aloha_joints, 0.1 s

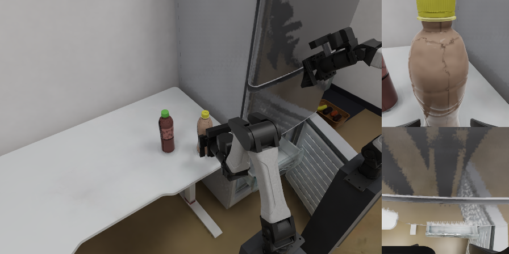R joints 0 72 71 -42 1 -1, 333 -254 300, 73 -2 -69, 0 -100 3, 74. L joints -15 128 42 75 0 0, 473 131 69, 95 -24 -20, -24 -97 0, 73. Camera -139 645 913, 60 -42 -68, -58 -82 -1
[-0.253, 2.237, 0.727, 1.302, -0.005, 0.000, 0.99, 0.000, 1.265, 1.243, -0.736, 0.019, -0.017, 1.00]

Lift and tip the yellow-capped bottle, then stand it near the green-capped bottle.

[-0.246, 2.258, 0.793, 1.296, -0.015, -0.006, 0.99, 0.000, 1.265, 1.243, -0.736, 0.019, -0.017, 1.00]
